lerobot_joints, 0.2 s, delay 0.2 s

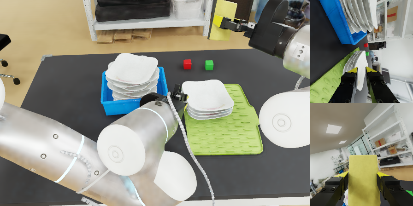R joints 27 -38 -10 121 -15 131 -2, 711 -159 346, 77 63 -6, 56 -73 -40, 56. L joints -10 -75 -4 112 -17 149 -33, 639 -53 125, 78 -41 -47, 40 -23 88, 17. Camera 91 32 686, 70 0 -71, -3 -100 -3
{"right_j1.pos": 26.8, "right_j2.pos": -38.0, "right_j3.pos": -9.6, "right_j4.pos": 121.3, "right_j5.pos": -15.5, "right_j6.pos": 130.8, "right_j7.pos": -2.1, "right_grip.pos": 66, "left_j1.pos": -10.3, "left_j2.pos": -74.8, "left_j3.pos": -4.1, "left_j4.pos": 111.7, "left_j5.pos": -16.9, "left_j6.pos": 149.1, "left_j7.pos": -33.0, "left_grip.pos": 20}

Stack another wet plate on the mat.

{"right_j1.pos": 26.8, "right_j2.pos": -38.0, "right_j3.pos": -9.6, "right_j4.pos": 121.3, "right_j5.pos": -15.5, "right_j6.pos": 130.8, "right_j7.pos": -2.1, "right_grip.pos": 18, "left_j1.pos": -17.0, "left_j2.pos": -78.3, "left_j3.pos": -4.6, "left_j4.pos": 108.8, "left_j5.pos": -32.0, "left_j6.pos": 161.7, "left_j7.pos": -36.9, "left_grip.pos": 19}
